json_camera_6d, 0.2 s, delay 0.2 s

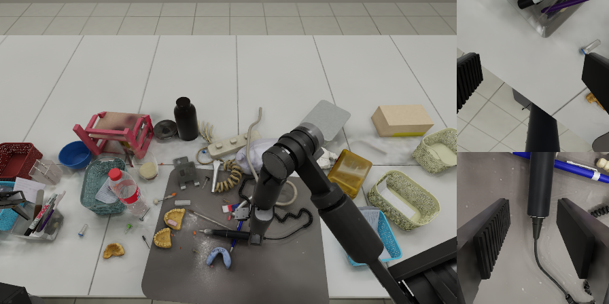R 66 217 689, -5 59 80, 9 -80 60, 37. L -525 180 614, -2 63 78, 76 -49 42, 74. Camera 771, 0 -57 -82
{"right": {"position": [0.066, 0.217, 0.689], "rotation": [-0.995, -0.099, 0.016, 0.089, -0.798, 0.596], "gripper": 0.037}, "left": {"position": [-0.525, 0.180, 0.614], "rotation": [-0.644, -0.603, 0.471, 0.765, -0.490, 0.418], "gripper": 0.074}}

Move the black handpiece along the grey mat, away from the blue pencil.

{"right": {"position": [0.018, 0.203, 0.692], "rotation": [-0.987, -0.129, 0.099, 0.163, -0.807, 0.568], "gripper": 0.058}, "left": {"position": [-0.525, 0.180, 0.614], "rotation": [-0.644, -0.603, 0.471, 0.764, -0.490, 0.419], "gripper": 0.074}}
